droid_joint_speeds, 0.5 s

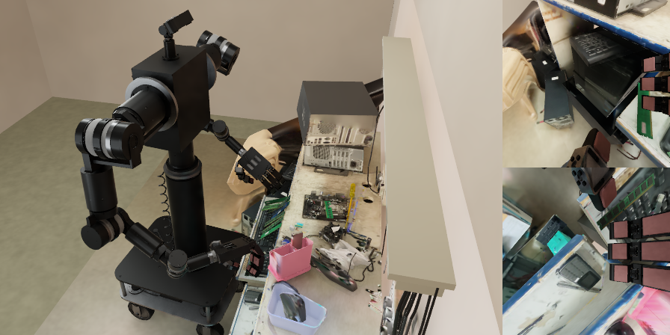R joints 95 -80 -86 -62 -65 -59 37, 408 -282 -55, 3 76 -66, 100 -2 2, 39, tips -24 92 160, -32 130 158, -38 152 135, -36 171 109. L joints 112 103 97 95 144 15 94, 279 273 -26, 2 -41 -91, -90 -41 17, 97, tips -28 -95 161, 15 -197 199, 8 -221 173, 8 -239 143. Camera 864 -1477 1323, -28 78 -56, 94 34 0

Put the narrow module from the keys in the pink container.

[-0.02, -0.12, 0.12, 0.19, 0.17, -0.05, -0.42, 0.68, 0.000, 0.000, 0.000, 0.000, 0.000, 0.000, 0.000, 0.000, 0.000, 0.000, 0.000, 0.000, 0.00, 0.00, 0.00, 0.00, 0.00, 0.00, 0.00, 0.21, 0.000, 0.000, 0.000, 0.000, 0.000, 0.000, 0.000, 0.000, 0.000, 0.000, 0.000, 0.000]
